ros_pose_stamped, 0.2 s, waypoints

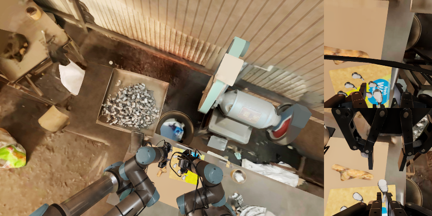R 289 15 121, 1 42 -91, 98 17 9, 10. L 282 81 130, 13 -37 -92, 99 12 9, 52. Camera 301 143 1234, 20 7 -98, 38 -92 1
right_pose: {position: {x: 0.2888, y: 0.0152, z: 0.1214}, orientation: {x: -0.623, y: -0.752, z: -0.171, w: 0.133}}
right_gripper: {position: 0.0103}
left_pose: {position: {x: 0.2823, y: 0.0812, z: 0.1297}, orientation: {x: 0.655, y: 0.728, z: -0.098, w: 0.174}}
left_gripper: {position: 0.0519}

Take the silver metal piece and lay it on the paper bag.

right_pose: {position: {x: 0.2826, y: -0.0185, z: 0.1026}, orientation: {x: -0.548, y: -0.808, z: -0.137, w: 0.169}}
right_gripper: {position: 0.0000}
left_pose: {position: {x: 0.2932, y: 0.1439, z: 0.1618}, orientation: {x: 0.657, y: 0.730, z: -0.108, w: 0.154}}
left_gripper: {position: 0.0517}
